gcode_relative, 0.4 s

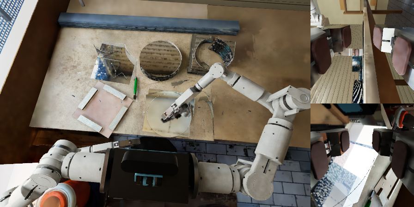R 326 -68 38, -46 56 -68, -41 54 73, 51. L 146 98 5, 25 -97 1, 3 0 -100, 51. Camera 68 -9 1088, 31 2 -95, 8 -100 1

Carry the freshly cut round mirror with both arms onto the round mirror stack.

T1 G91 G1 X-14.2 Y-3.1 Z-4.0 A0.0 B0.0 C0.0 S50.6
T2 G91 G1 X0.0 Y0.0 Z0.0 A0.0 B0.0 C0.0 S50.8
